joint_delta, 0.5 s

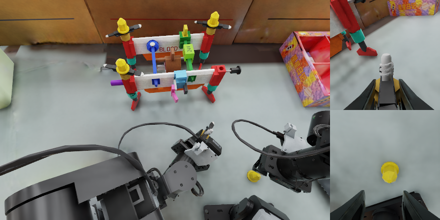R joints -34 61 40 -72 -3 -4, 114 -265 80, -1 8 -100, -50 -86 -6, 47. L joints -66 109 17 78 -26 9, 220 -113 71, 75 -62 -22, -66 -71 -25, 28. Camera 80 6 553, 43 -1 -90, -3 -100 0

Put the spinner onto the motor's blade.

R505466462532531642501 L444554550518336488472
